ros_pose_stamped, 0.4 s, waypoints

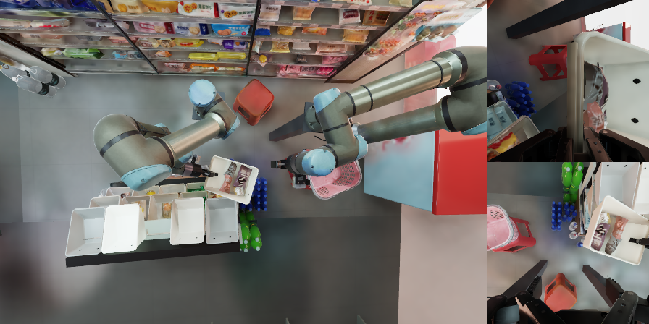R -264 -78 122, -7 4 -100, -12 99 5, 88. L -373 238 -234, -14 -80 -58, -10 -57 81, 7. Camera -249 152 940, -3 -6 -100, 10 -99 6
right_pose: {position: {x: -0.2640, y: -0.0782, z: 0.1224}, orientation: {x: 0.063, y: -0.997, z: -0.024, w: 0.031}}
right_gripper: {position: 0.0876}
left_pose: {position: {x: -0.3729, y: 0.2384, z: -0.2340}, orientation: {x: 0.886, y: -0.079, z: -0.041, w: 0.455}}
left_gripper: {position: 0.0068}

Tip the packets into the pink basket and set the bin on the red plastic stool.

right_pose: {position: {x: -0.3142, y: -0.1246, z: 0.0260}, orientation: {x: 0.075, y: -0.997, z: -0.031, w: 0.009}}
left_pose: {position: {x: -0.3558, y: 0.1182, z: -0.2366}, orientation: {x: 0.886, y: 0.035, z: 0.019, w: 0.462}}
left_gripper: {position: 0.0000}
